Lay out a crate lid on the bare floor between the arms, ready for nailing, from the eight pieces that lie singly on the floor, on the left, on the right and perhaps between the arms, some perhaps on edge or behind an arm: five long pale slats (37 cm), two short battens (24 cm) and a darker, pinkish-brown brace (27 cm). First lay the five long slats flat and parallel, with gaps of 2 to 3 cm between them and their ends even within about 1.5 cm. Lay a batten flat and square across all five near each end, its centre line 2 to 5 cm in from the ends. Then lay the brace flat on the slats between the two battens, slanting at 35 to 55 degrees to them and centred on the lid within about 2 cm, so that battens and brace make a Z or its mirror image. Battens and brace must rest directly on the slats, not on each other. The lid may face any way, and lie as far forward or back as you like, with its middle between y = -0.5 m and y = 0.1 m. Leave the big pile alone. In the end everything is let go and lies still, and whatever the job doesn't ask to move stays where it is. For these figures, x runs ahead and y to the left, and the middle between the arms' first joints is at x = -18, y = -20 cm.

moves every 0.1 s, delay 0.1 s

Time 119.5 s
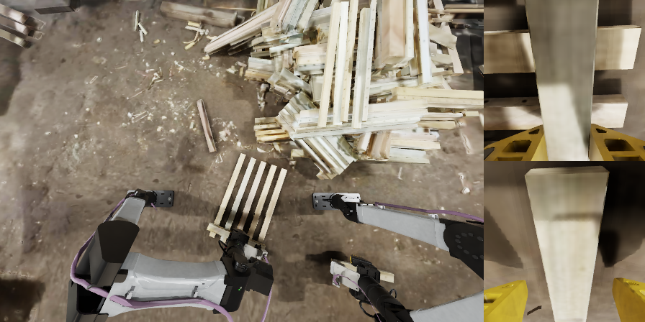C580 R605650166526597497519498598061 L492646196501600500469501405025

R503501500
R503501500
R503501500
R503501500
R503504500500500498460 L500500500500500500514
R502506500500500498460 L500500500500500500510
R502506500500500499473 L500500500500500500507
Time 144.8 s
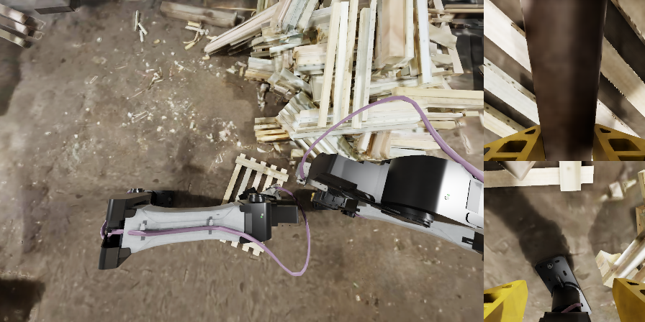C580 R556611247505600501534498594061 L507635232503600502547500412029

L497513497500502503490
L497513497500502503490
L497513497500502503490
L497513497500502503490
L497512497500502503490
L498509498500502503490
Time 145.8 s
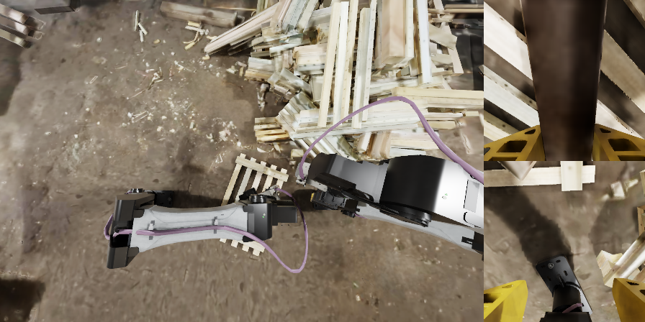C580 R556611247505600500534498594061 L506638232500600502545501411029

L500506500
L500512500
L499516500
L499517499
L500515500
L502512500
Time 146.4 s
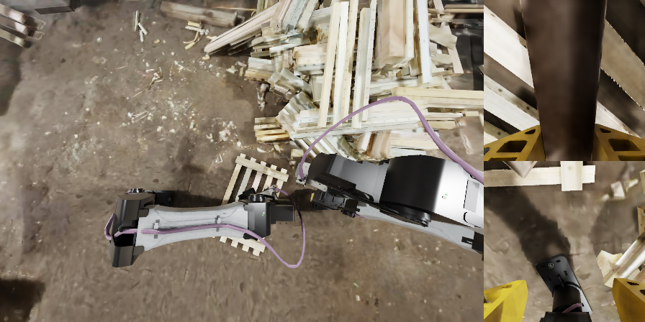C580 R556611247505600500534498594061 L506643232499600502545502411029

L502510500
L502510500
L501511500
L500510500
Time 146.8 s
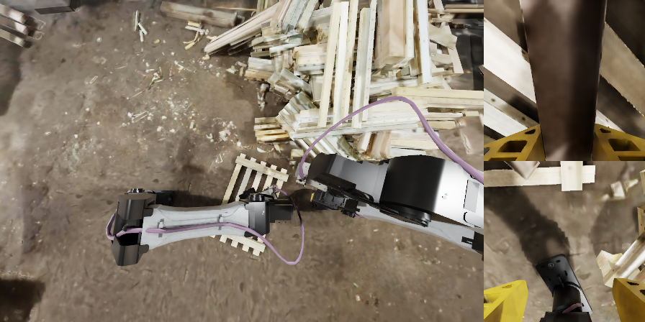C580 R556611247505600500534498594061 L506645232500600502545502411029

L499507500
L500504500
L500503500
L499502500
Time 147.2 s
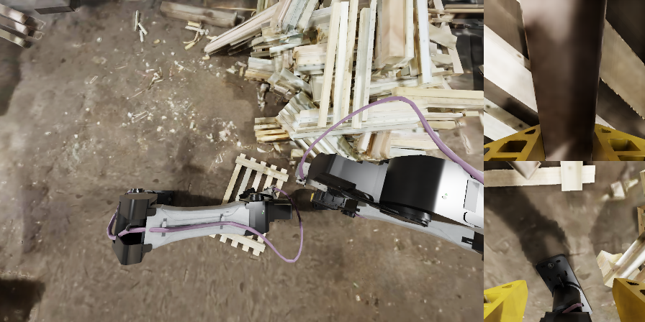C580 R556611247505600500534498594061 L506647232500600502545501411029

L499502500
L499502500
L499503500
L499502500
L499502500
L498502500
L498502500
L499503500
L499502500
L500501500500499500514
L500501500500499500510
L500501500500499500507
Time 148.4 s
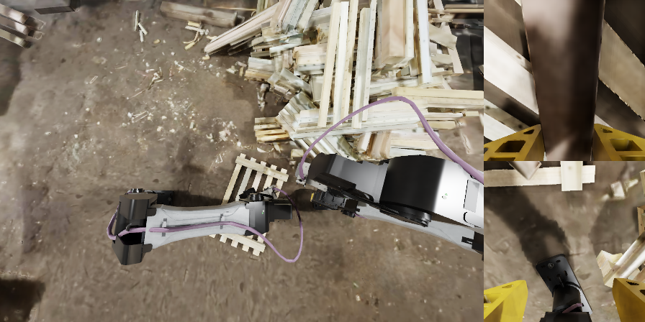C580 R556611247505600500534498594061 L506647232500600502545501411040

hold
L500495500
L500489500
L500476500
L501463500
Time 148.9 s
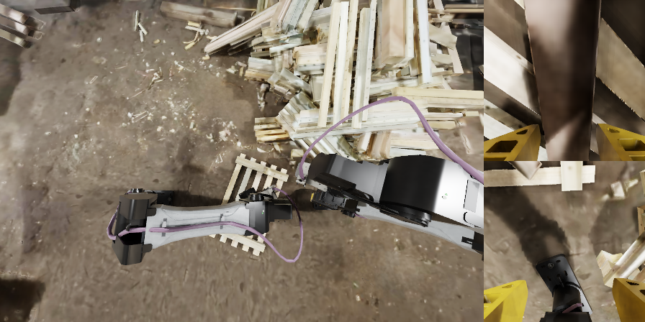C580 R556611247505600500534498594061 L507646232500600502545502411038

L495454501
L487451501
L474451501
L469446501
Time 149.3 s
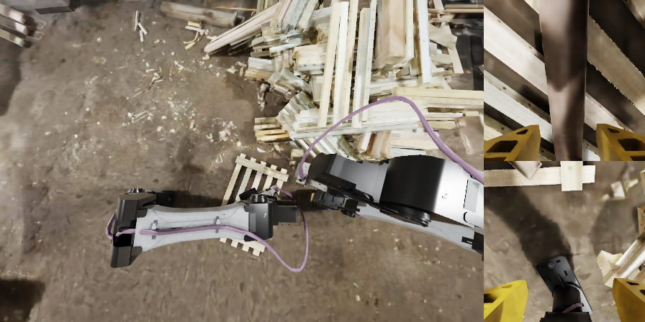C580 R556611247505600500534498594061 L505637232498600502545502411038

L465447501
L459454501
L454465501
L453472501
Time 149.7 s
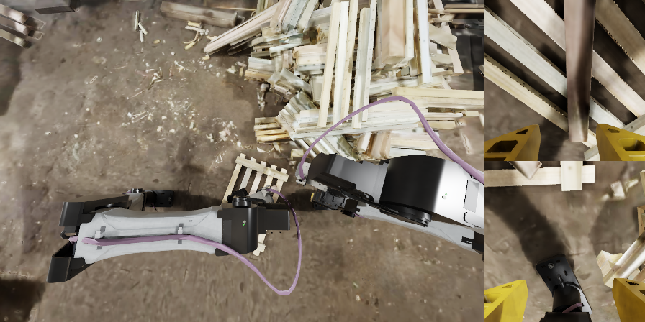C580 R556611247505600500534498594061 L495624232501600502545501411038

L453475501
L454476501
L454480501
L453483501
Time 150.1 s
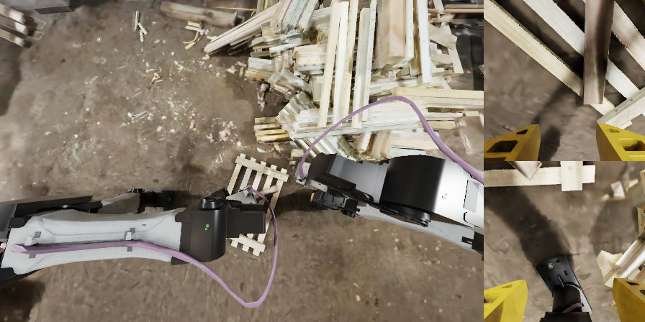C580 R556611247505600500534498594061 L481619232500600502545502411038

L452489501
L456492501
L468494501
L475498500
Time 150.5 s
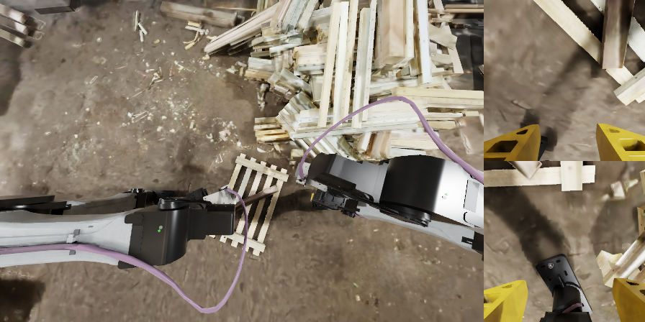C580 R556611247505600500534498594061 L467617232499600502545502411038

L478501500
L478503500
L484502500
L489501500500499497500
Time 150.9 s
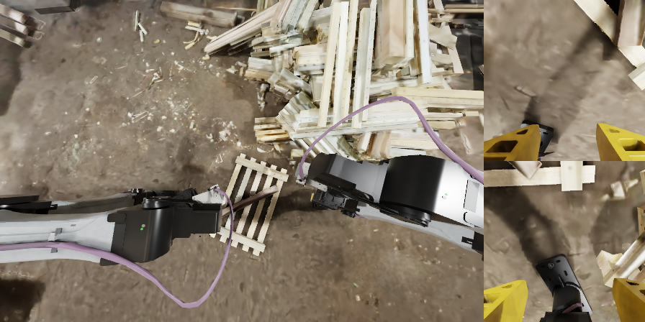C580 R556611247505600500534498594061 L460619232498600502545503411038

L492502500500499497500
L493502500500499497500
L495500500500499497500
L496500500500499496500
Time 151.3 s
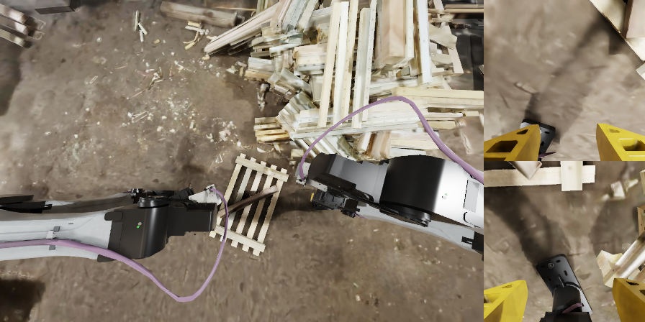C580 R556611247505600500534498594061 L457621232497600502545503411038

L497501500500499496500
L497503500500499497500
L498500500500499497500
L500498500500499497500
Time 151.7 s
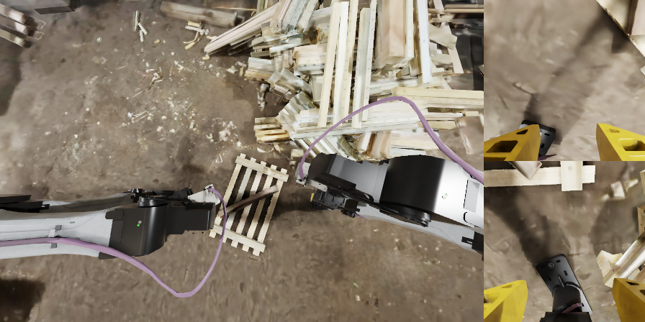C580 R556611247505600500534498594061 L457623232498600502545503411038

L500497500500499497500
L499496500
L498496500
L498496500
